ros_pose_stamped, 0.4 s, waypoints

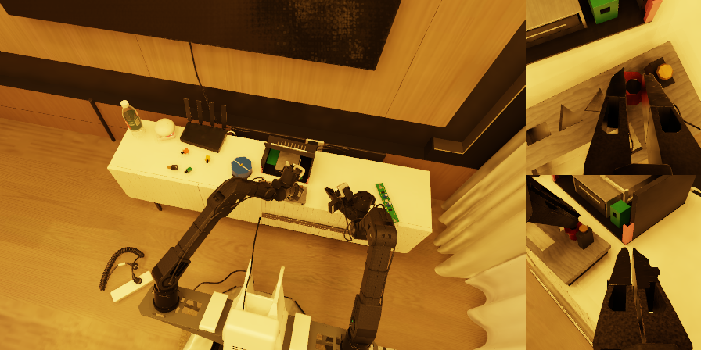R 472 -159 125, 65 69 -31, 73 -69 -1, 0. L 497 -29 62, 64 -27 -72, -39 -92 0, 9. Camera -202 -51 1320, 49 12 -86, 24 -97 1
right_pose: {position: {x: 0.4718, y: -0.1589, z: 0.1247}, orientation: {x: -0.744, y: -0.319, z: -0.539, w: 0.234}}
right_gripper: {position: 0.0000}
left_pose: {position: {x: 0.4974, y: -0.0286, z: 0.0617}, orientation: {x: 0.908, y: -0.183, z: 0.369, w: 0.072}}
left_gripper: {position: 0.0090}

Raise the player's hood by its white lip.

right_pose: {position: {x: 0.4720, y: -0.1590, z: 0.1247}, orientation: {x: -0.743, y: -0.319, z: -0.540, w: 0.235}}
left_pose: {position: {x: 0.4997, y: -0.0314, z: 0.0734}, orientation: {x: 0.903, y: -0.179, z: 0.382, w: 0.082}}
left_gripper: {position: 0.0000}
